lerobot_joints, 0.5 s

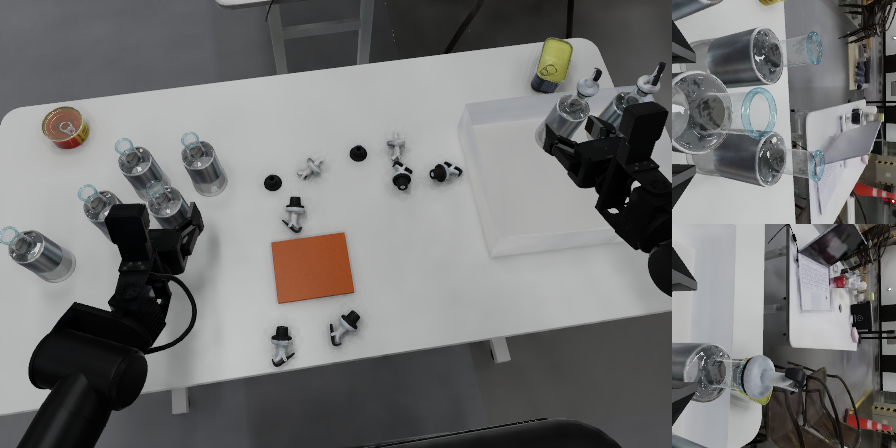R joints -11 -56 32 -86 -61 5 -9, 569 -412 125, 91 5 -41, 5 -100 -1, 68. L joints -4 39 -28 -95 44 13 20, 541 258 79, 90 -10 -43, -11 -99 0, 74. Camera 161 39 879, 37 -6 -93, -15 -99 0
{"right_j1.pos": -10.9, "right_j2.pos": -56.0, "right_j3.pos": 31.6, "right_j4.pos": -85.5, "right_j5.pos": -61.0, "right_j6.pos": 4.6, "right_j7.pos": -9.5, "right_grip.pos": 64, "left_j1.pos": -4.1, "left_j2.pos": 39.4, "left_j3.pos": -28.2, "left_j4.pos": -94.8, "left_j5.pos": 44.5, "left_j6.pos": 13.2, "left_j7.pos": 19.7, "left_grip.pos": 70}

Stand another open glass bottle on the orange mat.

{"right_j1.pos": -3.2, "right_j2.pos": -62.7, "right_j3.pos": 35.9, "right_j4.pos": -101.9, "right_j5.pos": -55.3, "right_j6.pos": 1.8, "right_j7.pos": -3.4, "right_grip.pos": 64, "left_j1.pos": -5.7, "left_j2.pos": 38.4, "left_j3.pos": -28.6, "left_j4.pos": -92.7, "left_j5.pos": 44.0, "left_j6.pos": 13.1, "left_j7.pos": 18.9, "left_grip.pos": 71}
